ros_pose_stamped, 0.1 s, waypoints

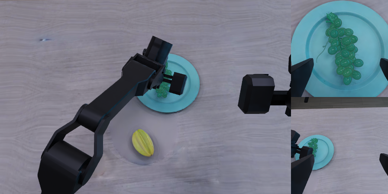R 355 -245 399, 75 0 -66, 0 -100 -1, 86. L 523 -45 102, 45 -26 -85, -36 -93 10, 86. Camera 142 5 797, 41 0 -91, -1 -100 0
right_pose: {position: {x: 0.3546, y: -0.2451, z: 0.3990}, orientation: {x: -0.911, y: 0.004, z: -0.413, w: 0.004}}
right_gripper: {position: 0.0860}
left_pose: {position: {x: 0.5235, y: -0.0449, z: 0.1016}, orientation: {x: 0.948, y: -0.163, z: 0.255, w: 0.094}}
left_gripper: {position: 0.0857}

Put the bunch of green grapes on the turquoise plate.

finished: true
